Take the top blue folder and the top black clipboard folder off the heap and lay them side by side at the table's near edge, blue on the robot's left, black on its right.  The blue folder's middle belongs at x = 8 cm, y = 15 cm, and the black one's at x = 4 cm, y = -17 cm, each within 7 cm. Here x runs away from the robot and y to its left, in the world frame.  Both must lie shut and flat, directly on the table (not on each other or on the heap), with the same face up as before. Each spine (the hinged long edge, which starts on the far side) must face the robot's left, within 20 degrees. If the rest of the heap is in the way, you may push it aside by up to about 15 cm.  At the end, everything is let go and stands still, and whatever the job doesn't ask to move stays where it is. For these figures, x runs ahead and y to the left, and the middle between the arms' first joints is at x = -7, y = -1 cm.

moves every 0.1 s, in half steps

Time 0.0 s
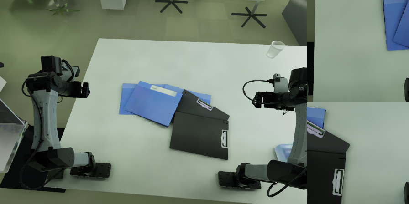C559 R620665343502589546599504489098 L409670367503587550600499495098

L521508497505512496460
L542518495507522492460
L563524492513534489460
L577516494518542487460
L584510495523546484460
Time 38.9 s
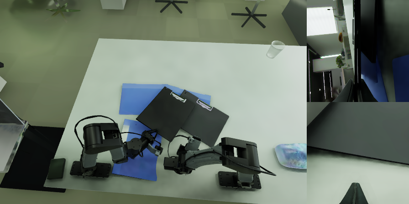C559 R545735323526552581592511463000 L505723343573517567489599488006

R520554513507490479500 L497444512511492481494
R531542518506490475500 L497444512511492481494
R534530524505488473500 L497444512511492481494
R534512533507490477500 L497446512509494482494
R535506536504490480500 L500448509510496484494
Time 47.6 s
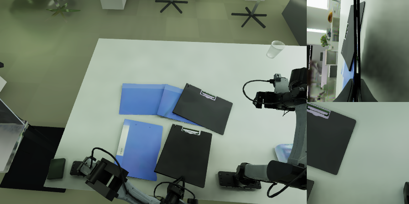C559 R620665342503589546599503488097 L530715281557522579508594468006

R495504504 L479540499528498540494
R499502503 L479552499524500540494
L470568508520500546514
L460582515516502552508
L460586515512502556506
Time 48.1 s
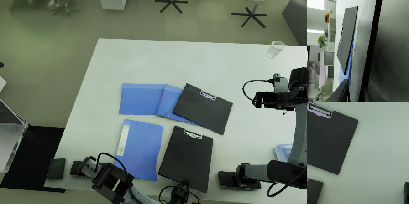C559 R619665343502589546599504489097 L534720278557526578506594465016

L464584517514502560500
L472582516514502560504
L479580517515502559500
L481576516515502557500
L480574523515500559500
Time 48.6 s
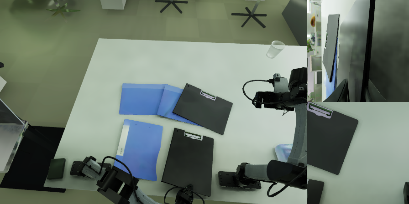C559 R619665343502589546599504489097 L540728273558536573499590457018

L478576528515500559514
L475578530515500559513
L469578533515498557507
L465578533514498556500
L454574533517496554500
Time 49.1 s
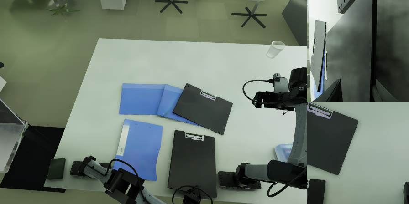C559 R620665343502589546599504489097 L548733271558544569495586449031

L442568537521494552500
L433564526524498550500
L427560515524500549500
L416552505527506551500
L405550497531510554500
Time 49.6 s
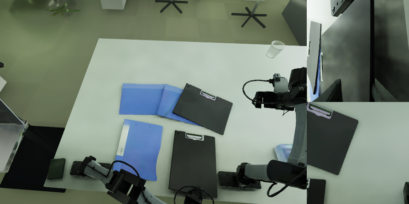C559 R620665343502589546599504489097 L549735270557546568494585448031

L399532489533514555500
L398514492533516555500
L411480501531518550540
L425450510525520543540
L417438527524520544540
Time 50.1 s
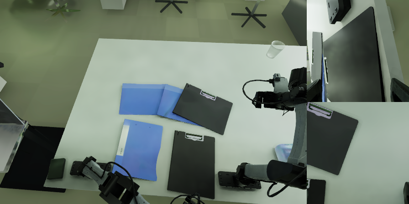C559 R620665343502589546599504489097 L544729260564547562485586451074

L405444537524522546528
L394464543527522551519
L394486543530520552505
L403504538530518552500
L410516539529514550500
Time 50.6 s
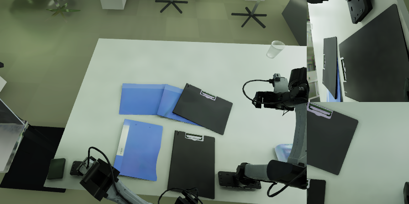C559 R620665343502589546599504489097 L537712262569547554479586453097

L415522539527508547500
L419526539525506543500
L422530540525504541500
L424532539525502543500
L427534538525502541500
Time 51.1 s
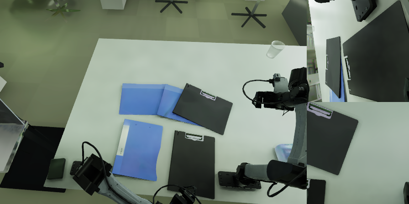C559 R620665343502589546599504489097 L535707263571547552478585453097

L427536538525502543500
L425536538525502543500
L427538538525502543500
L429544537526502545500
L431550536528502544500
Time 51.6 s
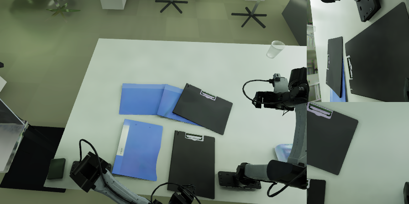C559 R620665343502589546599504489097 L534704264572547551480585452097

L430554534529502546500
L432554533529502546500
L434550534528502544500
L434550534528502544500
L435548536528500544500
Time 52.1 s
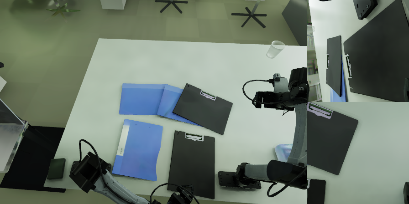C559 R620665343502589546599504489097 L532706264571547552477585453097

L441542535525500541500
L450534533522500536500
L455530531520500532500
L459524529518498529500
L464520526516498523500
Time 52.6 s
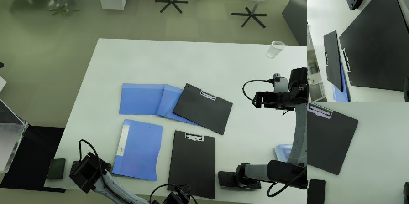C559 R620665343502589546599504489097 L528709266567551554469585458097

L470516521514498520500
L477512518512500516500
L480510514511500513500
L486506511507500510500
L491504509506500508500
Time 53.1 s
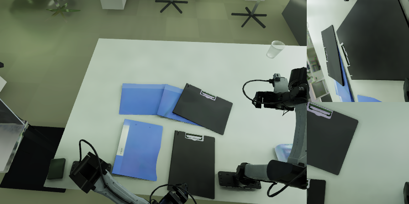C559 R620665343502589546599504489097 L525711268563553556463585461097

L494504505
hold
hold
hold
hold
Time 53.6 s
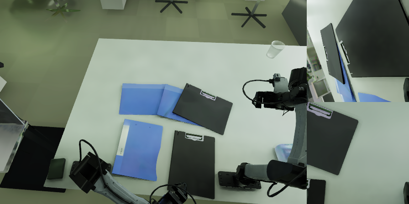C559 R620665343502589546599504489097 L524711268562554557462584462097

hold
hold
hold
hold
hold
